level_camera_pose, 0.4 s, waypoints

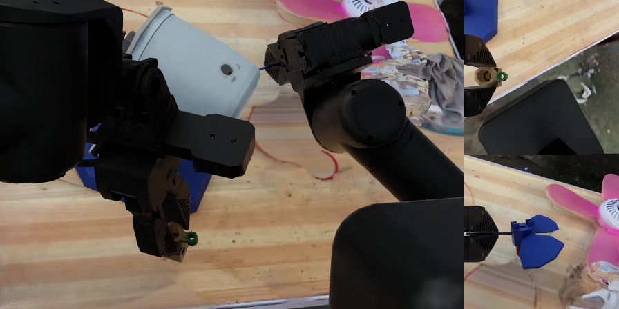R 229 764 636, -8 83 55, 42 53 -74, 3. L 75 687 309, 32 95 -6, -33 5 -94, 26. Camera 850, 18 84 51, 98 -21 0
R557691409492583555542553426003 L519672327532595494467505406026

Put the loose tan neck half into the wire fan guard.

R551669399471569566555569453000 L490658326550587503500504400015
